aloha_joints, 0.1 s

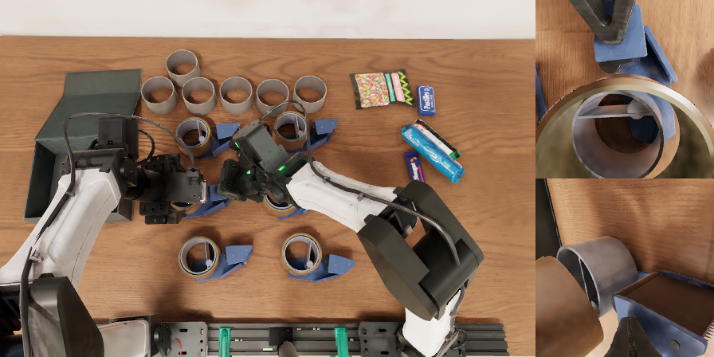R joints 43 117 71 -7 -30 57, 304 135 64, 4 71 -71, -6 -70 -71, 0. L joints 4 88 54 -47 22 94, 288 210 90, 17 -36 -92, -98 -1 -18, 86. Camera 77 38 777, 33 -1 -94, -1 -100 1
[0.063, 1.539, 0.947, -0.817, 0.388, 1.648, 0.90, 0.747, 2.043, 1.245, -0.129, -0.527, 0.988, 0.00]

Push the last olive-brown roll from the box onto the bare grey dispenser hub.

[0.063, 1.551, 0.944, -0.801, 0.360, 1.647, 0.72, 0.751, 2.059, 1.233, -0.133, -0.518, 0.986, 0.00]
